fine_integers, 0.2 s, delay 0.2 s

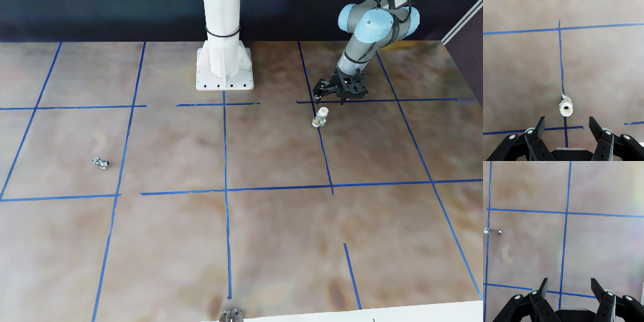R 382 -823 198, -3 5 -100, 6 -100 -5, 88. L 321 392 141, 0 1 -100, -9 -100 -1, 88. Camera 846 3 805, -41 6 -91, 6 100 4
38173,-82285,19755,-30931,-942,420,8773,32059,39184,14058,-31328,1401,-25,8795

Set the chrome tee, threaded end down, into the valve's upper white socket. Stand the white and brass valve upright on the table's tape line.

38174,-82285,19755,-30931,-943,420,8773,31697,38544,14157,-31403,1332,-76,8794
